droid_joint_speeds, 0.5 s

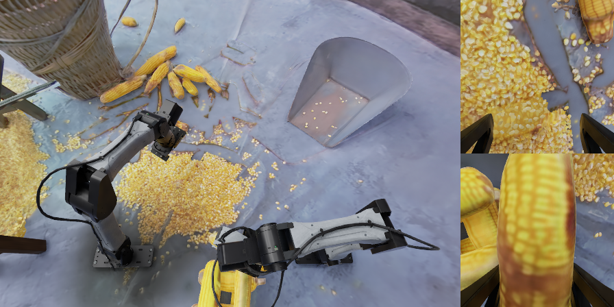R joints 98 86 83 -77 9 29, -16 -60 188, 12 17 -98, 93 -37 5, 59. L joints -25 106 91 -61 -7 -82, 373 196 132, 27 0 -96, 81 -54 23, 80. Camera -114 -7 930, 50 -2 -87, -2 -100 1

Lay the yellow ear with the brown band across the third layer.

[0.37, 0.27, 0.28, -0.03, 0.01, 0.05, 0.82, 0.20, 0.40, 0.46, -0.01, -0.08, -0.05, 0.17]
